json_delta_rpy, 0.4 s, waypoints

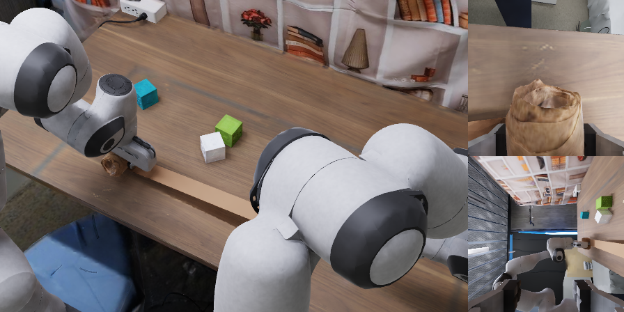R 418 -271 301, 5 99 9, 0 9 -100, 50. L 427 317 57, 0 17 -99, 4 98 17, 59. Camera -160 -302 1110, 54 27 -79, 46 -89 0

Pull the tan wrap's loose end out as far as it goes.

{"right": {"position": {"x": -0.3, "y": 0.4, "z": -0.2}, "rotation": {"roll": 0.0, "pitch": 0.0, "yaw": 0.1}}, "left": {"position": {"x": -1.0, "y": 1.7, "z": -10.4}, "rotation": {"roll": 3.6, "pitch": -0.4, "yaw": -0.1}, "grip": 0.67}}
